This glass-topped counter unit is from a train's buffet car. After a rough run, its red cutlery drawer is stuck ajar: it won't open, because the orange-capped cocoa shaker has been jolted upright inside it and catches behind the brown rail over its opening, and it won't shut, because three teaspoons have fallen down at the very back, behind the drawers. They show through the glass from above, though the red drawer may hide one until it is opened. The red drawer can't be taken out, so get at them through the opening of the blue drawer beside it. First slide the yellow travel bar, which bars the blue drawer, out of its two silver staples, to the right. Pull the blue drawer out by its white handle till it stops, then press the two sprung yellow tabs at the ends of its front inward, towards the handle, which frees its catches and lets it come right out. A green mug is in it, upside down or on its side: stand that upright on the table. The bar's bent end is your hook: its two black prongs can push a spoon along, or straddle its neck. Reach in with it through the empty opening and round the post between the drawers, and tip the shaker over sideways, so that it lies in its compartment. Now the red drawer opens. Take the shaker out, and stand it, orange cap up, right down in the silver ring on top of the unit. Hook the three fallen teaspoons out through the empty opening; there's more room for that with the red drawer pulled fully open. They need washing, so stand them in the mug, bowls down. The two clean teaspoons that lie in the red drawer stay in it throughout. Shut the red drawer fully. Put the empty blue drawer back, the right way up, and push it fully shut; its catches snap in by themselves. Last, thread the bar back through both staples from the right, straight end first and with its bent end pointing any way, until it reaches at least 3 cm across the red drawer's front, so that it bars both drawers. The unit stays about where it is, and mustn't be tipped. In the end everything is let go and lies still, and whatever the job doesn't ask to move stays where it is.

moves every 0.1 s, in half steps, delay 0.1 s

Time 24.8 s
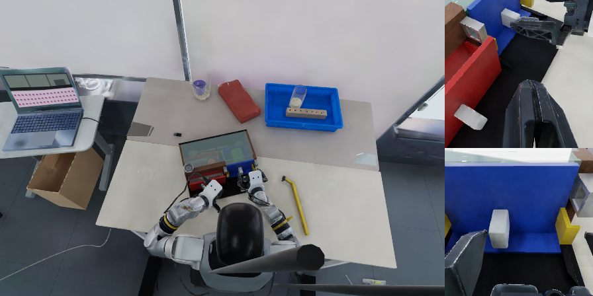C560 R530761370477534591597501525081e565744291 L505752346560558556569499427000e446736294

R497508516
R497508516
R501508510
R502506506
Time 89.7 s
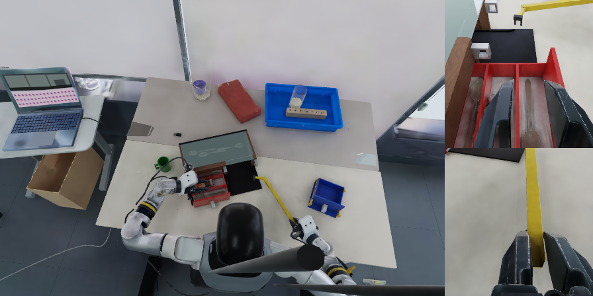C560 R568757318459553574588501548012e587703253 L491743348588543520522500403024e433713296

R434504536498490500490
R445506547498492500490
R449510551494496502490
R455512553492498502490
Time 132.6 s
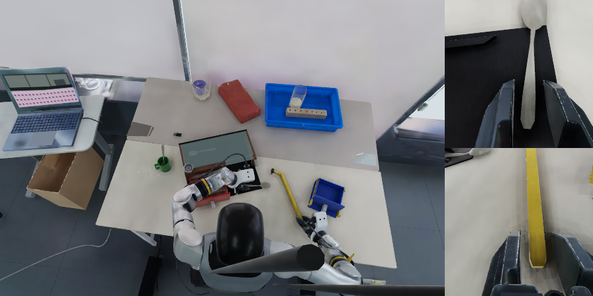C560 R582768322462550578592532525024e591709263 L533771357564577506510499401023e469724326

R498490502514500501500
R496490502506496500500
R496490504504496500500
R494492502
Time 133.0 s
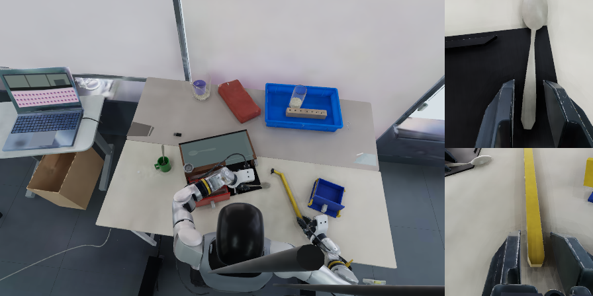C560 R582767322463546580592531525024e590711261 L533771357564577506510499401023e469724326

R496492502
R496492502
R496496502
R498496502
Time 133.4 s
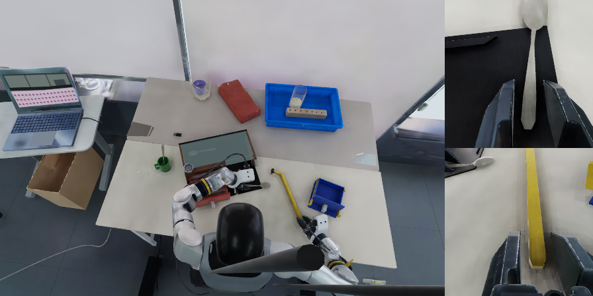C560 R582767323462545580592530527024e590711261 L533771357564577506510499401023e469724326

hold
R500504502 L498502498500498502476
R502510502 L498502498500498502476
R504510500 L500502494498500500489
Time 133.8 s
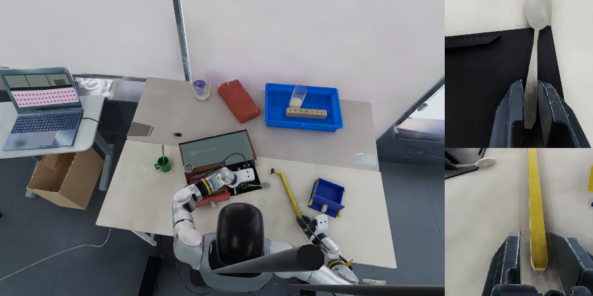C560 R581766323461544581591530528024e590711261 L533771357563577508511500401009e469724326

R504510496 L500502496498500500491
R502506496 L500490496498500500491
R500506498 L500480496498500500491
R502506498 L500452498
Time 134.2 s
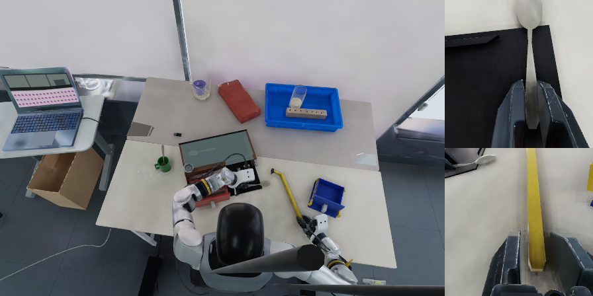C560 R582767323461545581591530528024e590712261 L533771357563578507511499401009e469724326

R502506498 L502434506
R502504498 L509422510506502496491
L510442507506502494491
L508452508506500496491
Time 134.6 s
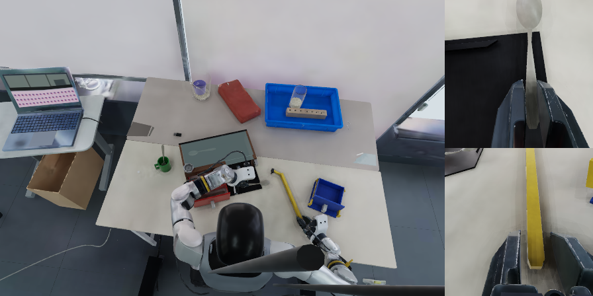C560 R582767323461545580591530527024e589712261 L532764356561579505511497401009e468721327

L508452508506500494491
L509450510506500496491
L507454510506500494491
L507460510506500496491
